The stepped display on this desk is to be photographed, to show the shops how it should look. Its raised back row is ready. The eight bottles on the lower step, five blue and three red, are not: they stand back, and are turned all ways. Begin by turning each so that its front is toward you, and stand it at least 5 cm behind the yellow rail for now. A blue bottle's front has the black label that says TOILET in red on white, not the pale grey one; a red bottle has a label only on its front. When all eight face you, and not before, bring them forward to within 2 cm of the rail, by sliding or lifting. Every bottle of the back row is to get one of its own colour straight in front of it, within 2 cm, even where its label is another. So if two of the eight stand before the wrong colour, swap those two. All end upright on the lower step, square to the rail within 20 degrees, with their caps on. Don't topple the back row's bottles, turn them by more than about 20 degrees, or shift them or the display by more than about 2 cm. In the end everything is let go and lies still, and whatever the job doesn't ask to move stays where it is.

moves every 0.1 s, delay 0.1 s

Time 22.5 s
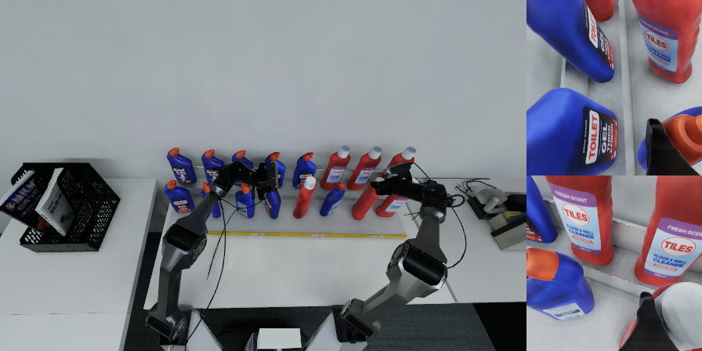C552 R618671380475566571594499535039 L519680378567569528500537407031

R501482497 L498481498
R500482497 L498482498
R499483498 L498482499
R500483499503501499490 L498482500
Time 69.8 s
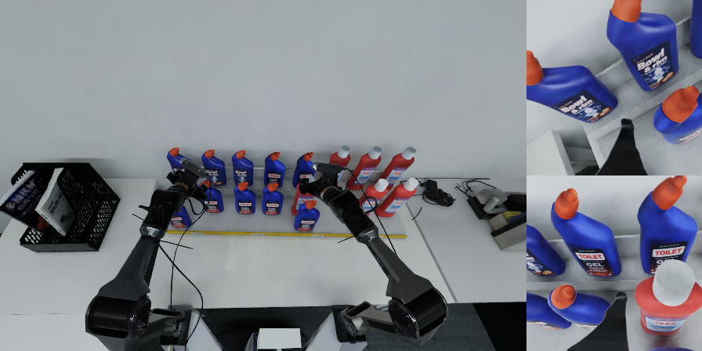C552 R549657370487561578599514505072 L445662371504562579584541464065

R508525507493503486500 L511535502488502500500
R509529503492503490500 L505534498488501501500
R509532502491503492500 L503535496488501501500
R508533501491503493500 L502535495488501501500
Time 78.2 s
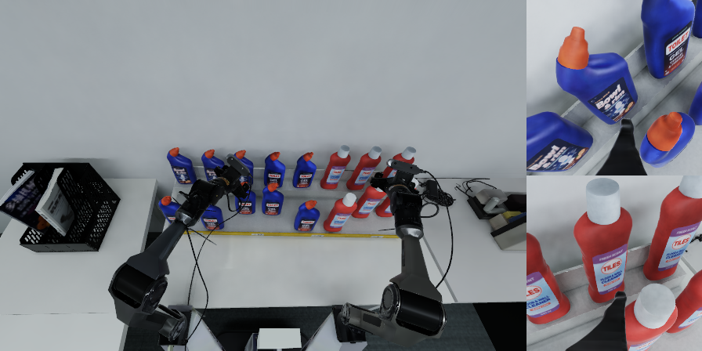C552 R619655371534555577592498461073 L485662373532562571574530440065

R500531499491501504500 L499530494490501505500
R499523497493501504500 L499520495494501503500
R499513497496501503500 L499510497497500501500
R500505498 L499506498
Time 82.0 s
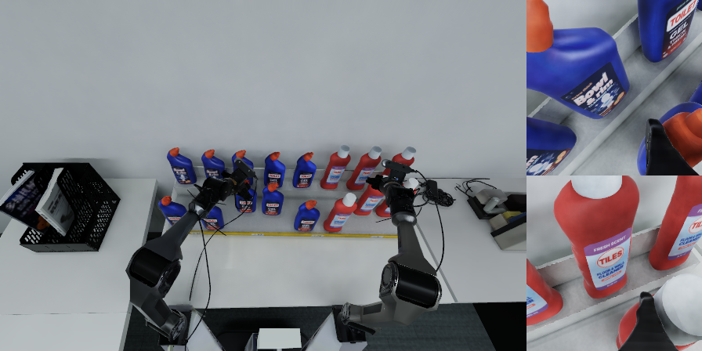C552 R622667378532563571592499460039 L488676378530570564573526437031

hold
hold
hold
hold
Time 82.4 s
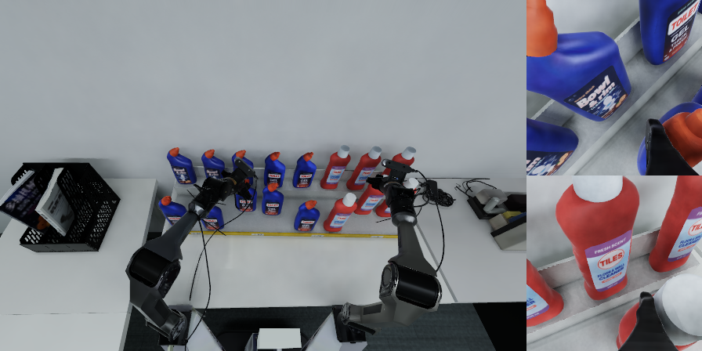C552 R622667378532562572592499460039 L488675378531570565573527437031

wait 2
R500504494499501500490 L498503494
R499507488 L497505489500499501490
R497508475498501501490 L494506474
R496508465 L493506462
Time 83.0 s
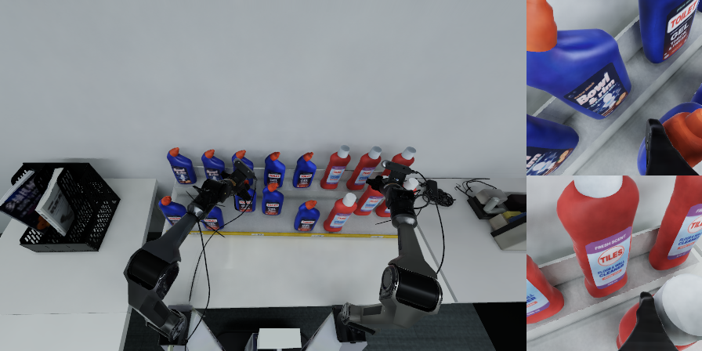C552 R621667376531562572592500460039 L487675376530569566573528437031

R495507460 L492506457
R495506461 L493505459498500500490
R496506471498502500490 L495504469
R498505479 L497504479
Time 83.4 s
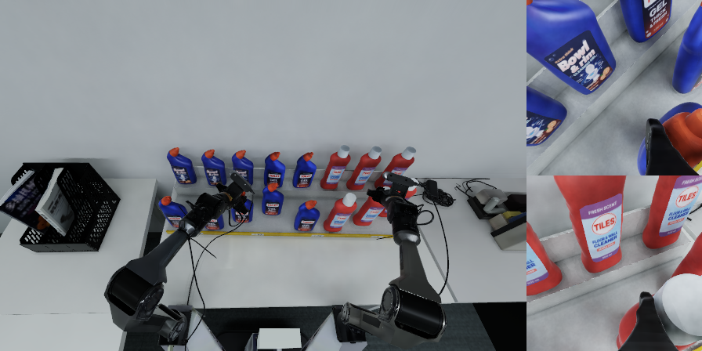C552 R619668364531563571592499460039 L485676363529570565572529437031

R500510488498501501490 L496510489498499499490
R501516493497501502490 L494516496496499498490
R502522496497501502490 L495521499496499498490
R502524497497501502490 L496524499495500499490
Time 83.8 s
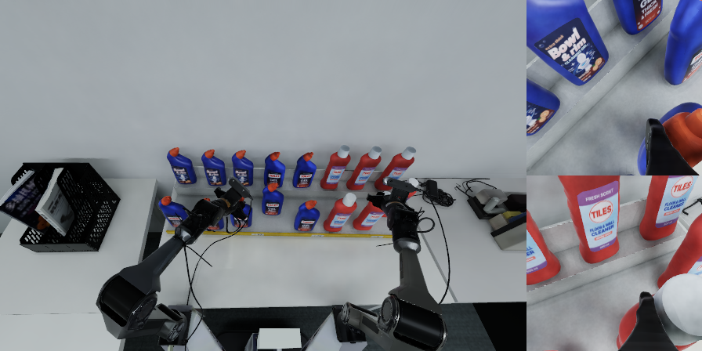C552 R618669360532563571592499460039 L484678359530570565572527437031

R502527497495502503505 L496528497494500501504
R502530496492502504500 L496531496492500503500
R502528496492502504536 L496530495491499503535
R502530495491502504535 L496532493490499504535
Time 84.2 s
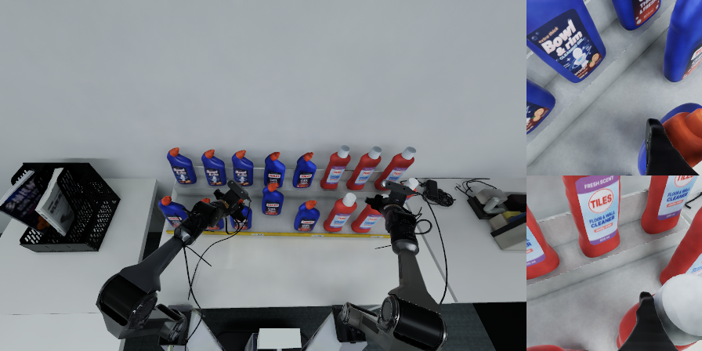C552 R618672360531563571592500460045 L483680359532570565572527436037

R499523489491502504523 L496527490490499503524
R497518482490502504500 L496523487490500503505
R500503477490503504500 L505515489491501503500
R503491474490503503500 L514508491492502502500
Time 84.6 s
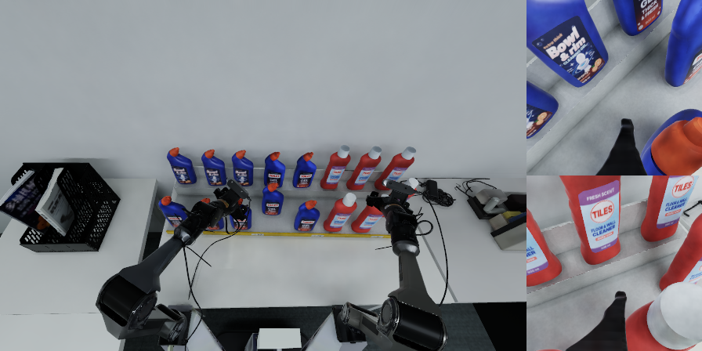C552 R618668359532561573592500460073 L484678360532568566572527437065

R520490485490505503500 L530505499492503501500
R533495497490506504500 L542507506492504502500
R550508515490506505500 L549514512492505502500
R561523530489506506500 L551519515492505503500
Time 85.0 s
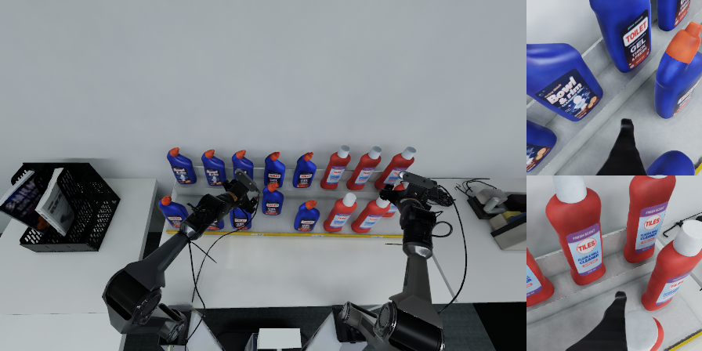C552 R625653358538556574589499455073 L495668364539562568571527435065

R559538534489506506500 L544523514492504503500
R552547533490506507500 L537525512491503504500
R536547523491504507500 L524528507491503505500
R524544516492503506500 L515530503491502505500
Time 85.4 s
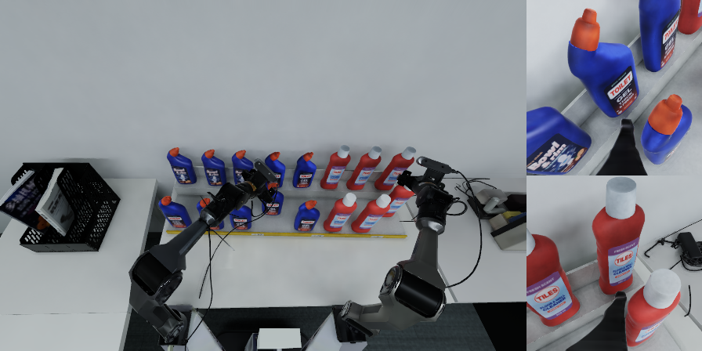C552 R643652370543555572586498450073 L511663371545558568569526432065

R512541506491502506500 L507534498491501506500
R505539501491501507500 L503537495490501507500
R503539498490501507500 L501538494489501507500
R502539498490501507500 L499538495489500507500
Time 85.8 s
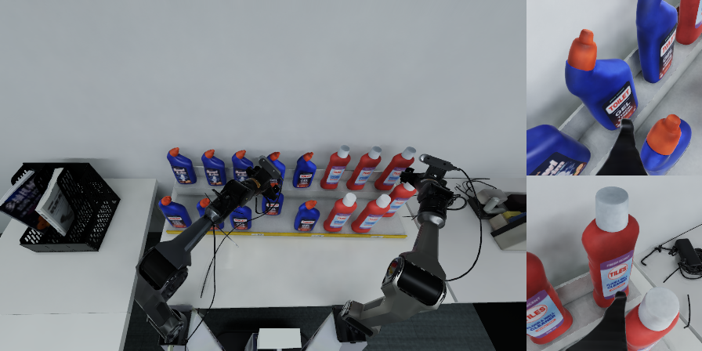C552 R647653373544554572586498449073 L513661373546556569568527432065

R502539497490501507500 L499539494489500507500
R502540497490501508500 L498539494489500507500
R501535497491501507500 L498535494490500506500
R500527496493501506500 L498525495493500504500
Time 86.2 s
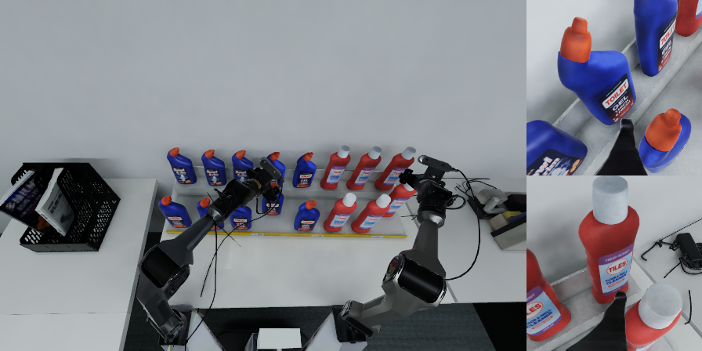C552 R648657374543557570586498448073 L513666373545560566567526431065

R499515497496501503500 L499514496496500502500
R499505498 L500505498
hold
hold
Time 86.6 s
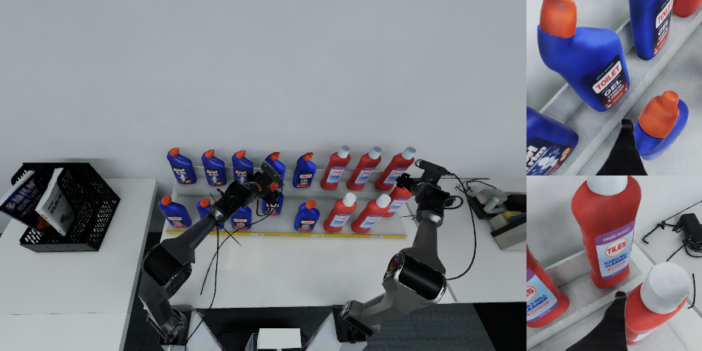C552 R648663373541562567585500448073 L513671371543565563566524429065

hold
hold
R504502506 L504501506501500499500
R508505511501499498500 L508503513503500498500
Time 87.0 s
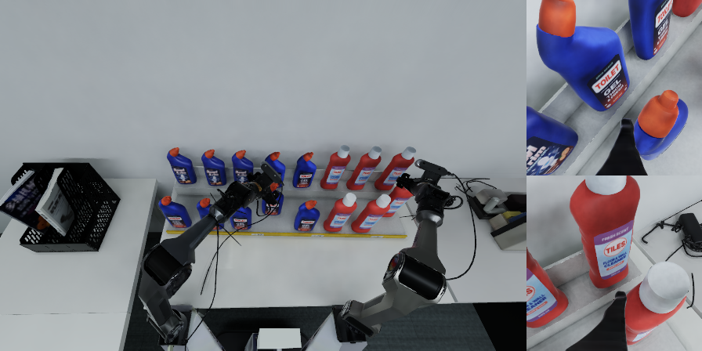C552 R648663373541562566585499448073 L513671371543565563566524429065

R512510518502499498496 L512510518503500498495
R515512522503499498500 L514512522504500498500
R514509520503500498488 L512509520503500498488
R512506516503500498490 L510505517503500498491
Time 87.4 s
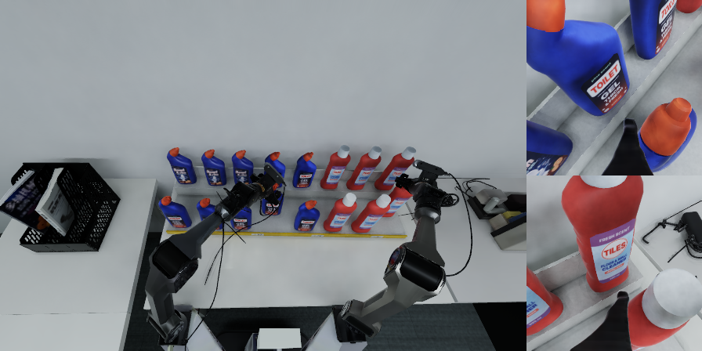C552 R651668377541563566585499448068 L516677375543566562567524429059

R508500510503500498460 L506497512503500498460
R505496507503500498460 L503492509504500498460
R503494505503500499460 L501491507504500498461
R503493504503500499462 L501492505503500499469
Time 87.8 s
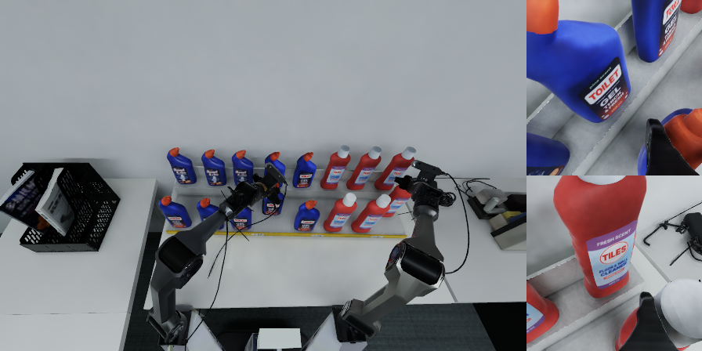C552 R652671379541563566585498448039 L518680377543565562567523429031

R503493504502500499462 L501492505503500499470
R503493504502500499462 L501492505503500499470
R502486502 L501485503
R500478500 L500477501
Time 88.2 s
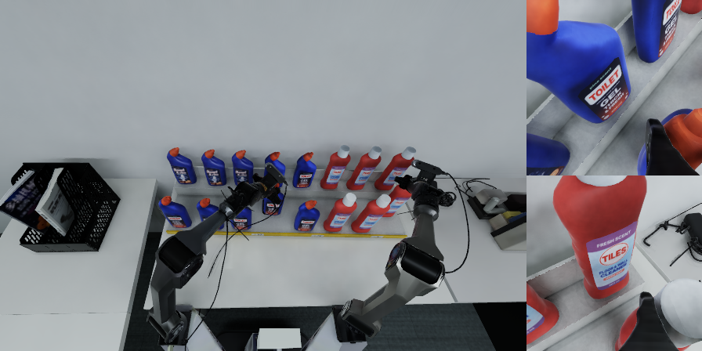C552 R653671380541563566585498448039 L518680378543565562567523429031

R499480499 L500478500
R499481499503501499490 L500480500
R500481500504501498490 L500479500503500498490
R500481500504500498490 L500480501503500498490
